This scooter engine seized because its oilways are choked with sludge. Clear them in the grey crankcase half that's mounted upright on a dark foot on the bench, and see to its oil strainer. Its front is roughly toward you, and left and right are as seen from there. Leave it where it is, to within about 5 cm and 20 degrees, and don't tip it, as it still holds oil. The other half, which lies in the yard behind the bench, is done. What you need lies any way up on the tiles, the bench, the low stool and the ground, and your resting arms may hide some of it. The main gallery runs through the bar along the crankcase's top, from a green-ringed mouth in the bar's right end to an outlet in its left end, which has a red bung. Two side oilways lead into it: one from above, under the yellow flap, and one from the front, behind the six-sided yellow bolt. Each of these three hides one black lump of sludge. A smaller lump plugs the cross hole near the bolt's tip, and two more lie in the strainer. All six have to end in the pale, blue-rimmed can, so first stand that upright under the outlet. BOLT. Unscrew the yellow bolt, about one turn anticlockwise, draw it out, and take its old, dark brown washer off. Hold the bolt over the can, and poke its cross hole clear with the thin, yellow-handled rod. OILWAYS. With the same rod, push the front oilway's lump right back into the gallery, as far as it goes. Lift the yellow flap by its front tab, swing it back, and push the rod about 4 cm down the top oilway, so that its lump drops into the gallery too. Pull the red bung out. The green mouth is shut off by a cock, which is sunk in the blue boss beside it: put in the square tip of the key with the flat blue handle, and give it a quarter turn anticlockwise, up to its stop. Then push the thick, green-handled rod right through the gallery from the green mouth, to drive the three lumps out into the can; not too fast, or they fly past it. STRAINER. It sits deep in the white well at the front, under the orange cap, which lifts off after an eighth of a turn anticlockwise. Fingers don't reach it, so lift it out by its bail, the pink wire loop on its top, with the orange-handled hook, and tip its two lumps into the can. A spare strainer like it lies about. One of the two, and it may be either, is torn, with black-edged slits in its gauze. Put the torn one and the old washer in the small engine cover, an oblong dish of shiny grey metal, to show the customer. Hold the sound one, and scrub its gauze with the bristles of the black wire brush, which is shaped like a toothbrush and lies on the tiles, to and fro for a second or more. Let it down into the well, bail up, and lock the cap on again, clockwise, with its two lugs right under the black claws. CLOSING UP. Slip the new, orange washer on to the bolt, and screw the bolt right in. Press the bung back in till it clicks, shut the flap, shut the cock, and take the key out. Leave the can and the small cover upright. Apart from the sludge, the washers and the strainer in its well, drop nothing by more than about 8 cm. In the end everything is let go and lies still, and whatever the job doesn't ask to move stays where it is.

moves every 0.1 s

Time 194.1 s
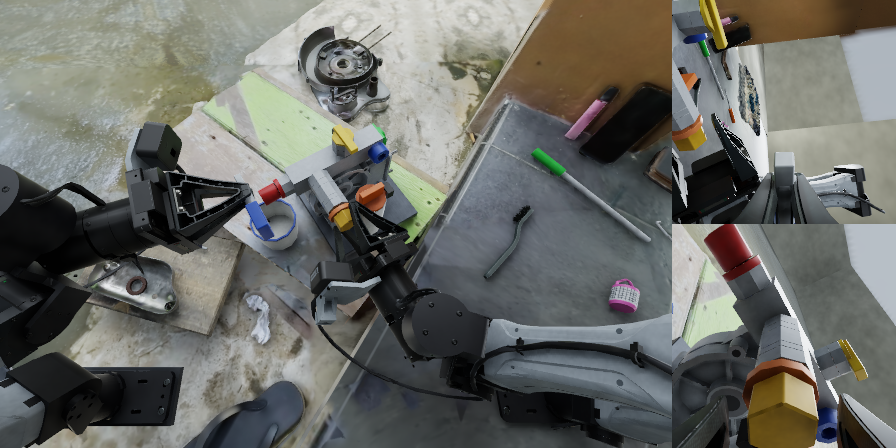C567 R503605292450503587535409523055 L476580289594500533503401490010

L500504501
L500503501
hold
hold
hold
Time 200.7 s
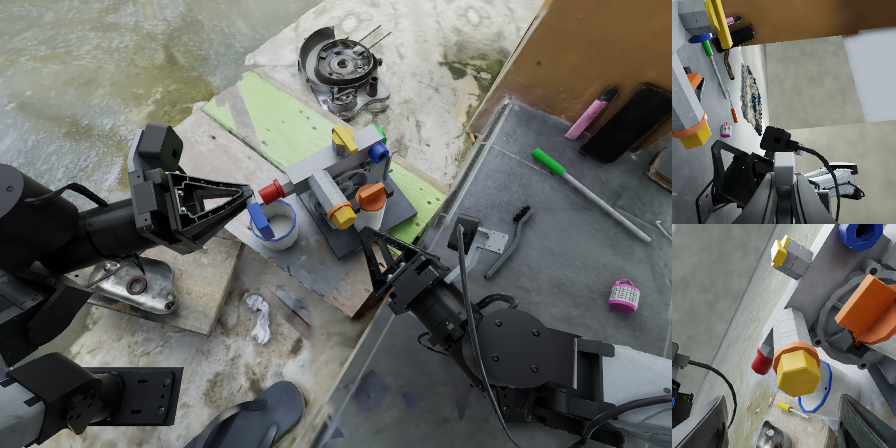C567 R513598283441514580549585521056 L476581289594501533504401491010

R520512503502487456500
R514511506503487457500
R511513507503486458500
R508516512504487459500
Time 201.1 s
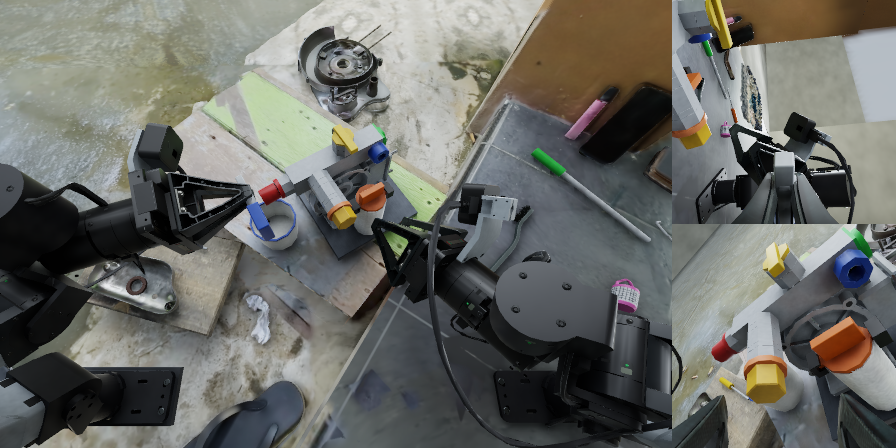C567 R518596287443534575576557532056 L476581289594501533504401491010

R505515515504487461500
R501516518505488463500
R499517521505488464500
R498517521505490467500
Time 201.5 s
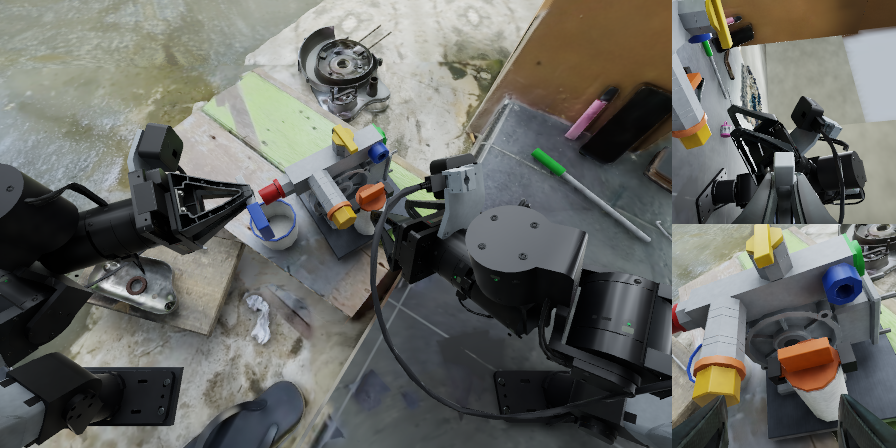C567 R519598292448548571586529542056 L476581289594501533504401491010

R498514521504491471500
R498509517504493477500
R499506514503495483500
R500504509502497489500
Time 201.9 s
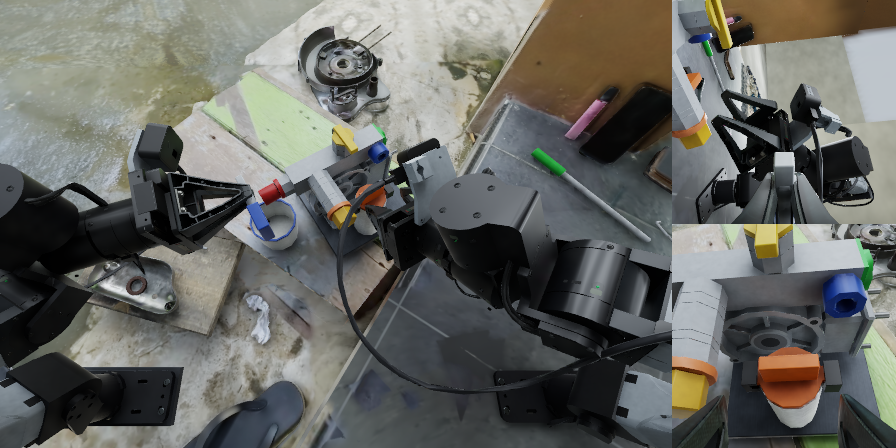C567 R517602297456557569586504551056 L476581289594501533504401491010

R500503507501499494500
R501502505
R501501506
R500500506
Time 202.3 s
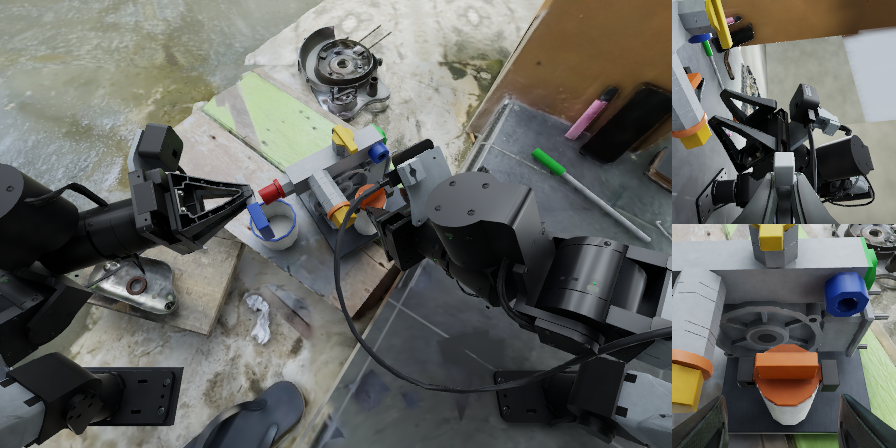C567 R518602297457559569585500553056 L476581289594501533504401491010

R500500506
R499500505
R500499503
R500499502
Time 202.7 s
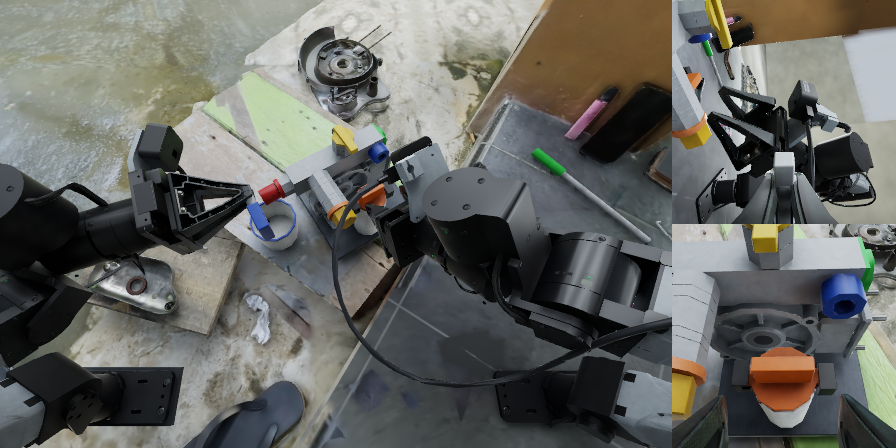C567 R518603298458559569585500552056 L476581289594501533504401491010

R500498501
R500498501
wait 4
R497502505
R493504510501500502500
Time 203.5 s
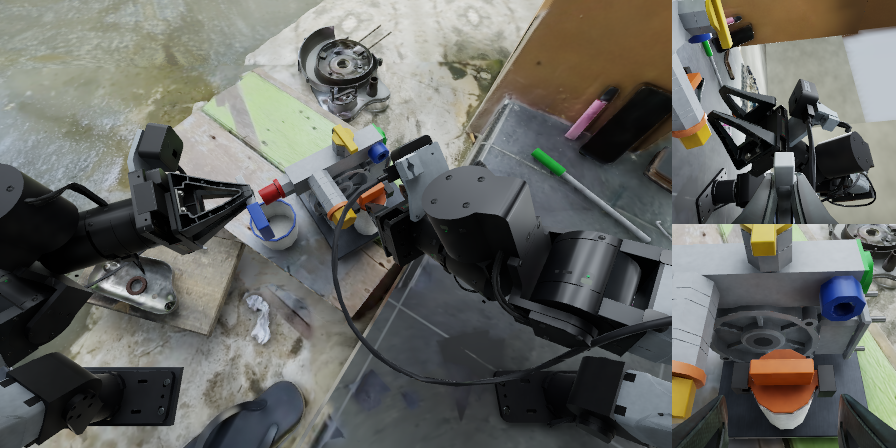C567 R517603299458559569586500552056 L476581289594501533504401491010

R491508513
R490509513
R489508511
R490507508
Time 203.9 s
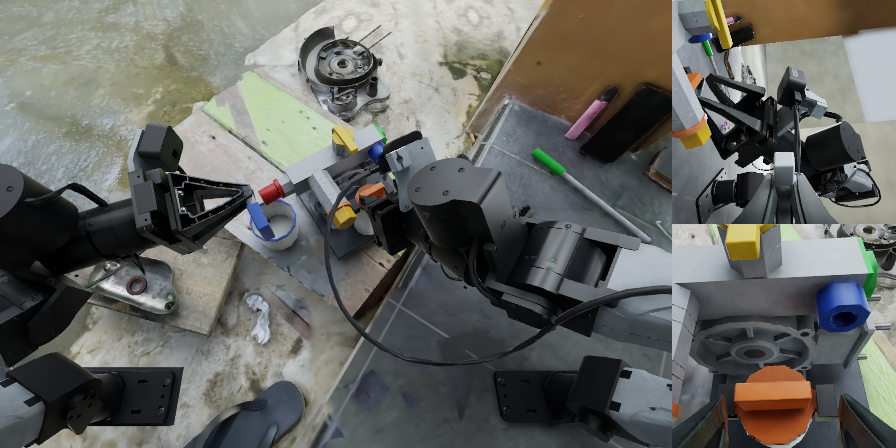C567 R516606303460559570587501550056 L476581289594501533504401491010

R491506505501498501500
R492506504
R493507504
R494505503
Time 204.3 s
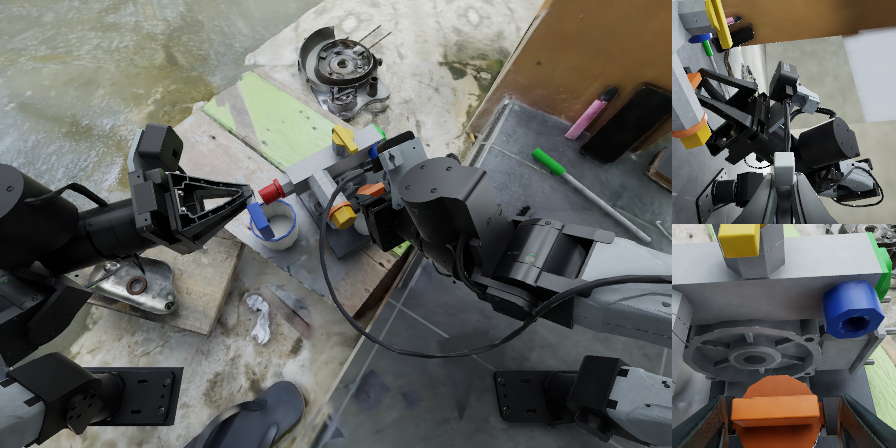C567 R514608305460559570587501549056 L476581289594501533504401491010

R495505502
R496505501500497500500
R497505500500497499500
R497505499500497499500
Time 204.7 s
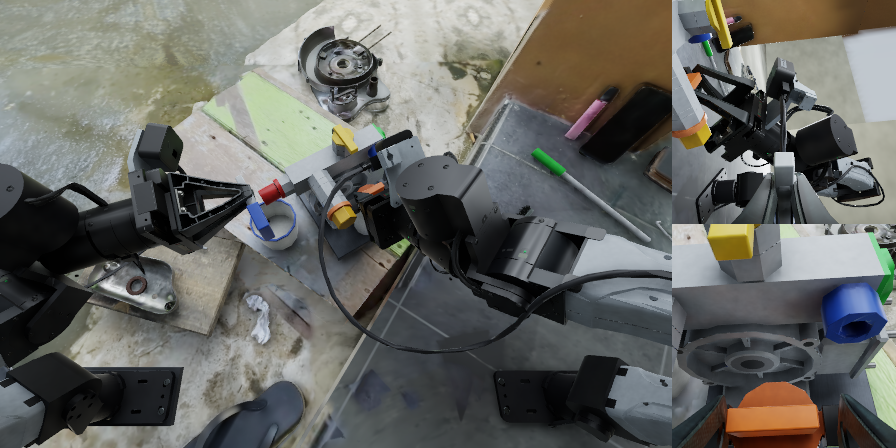C567 R514609306460558570587501549056 L476581289594501533504401491010

R497504498500497499500
R497503498500497500500
R497503498500497499500
R497503498500497499500
R498503498
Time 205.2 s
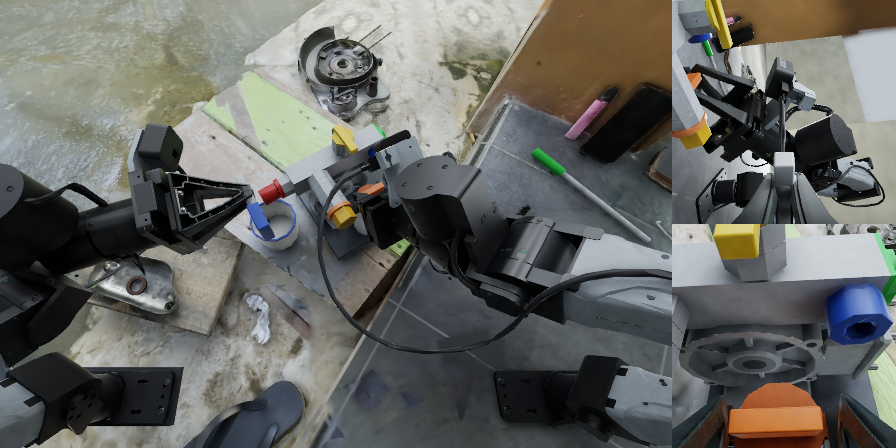C567 R514609306459558570587501550056 L476581289594501533504401491010

R498503498
R499502498
R500503498
R501503498
